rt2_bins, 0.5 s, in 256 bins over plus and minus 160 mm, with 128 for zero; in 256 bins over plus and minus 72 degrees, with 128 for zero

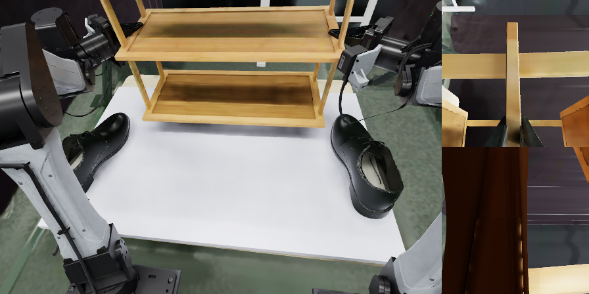R 469 -152 265, 54 84 1, -1 0 100, 10. L 505 295 262, 79 -62 2, -1 2 100, 10. Camera -83 -5 561, 62 13 -77, 13 -99 -6

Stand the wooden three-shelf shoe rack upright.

0 130 127 118 128 124 128 255 130 128 120 128 124 128 255
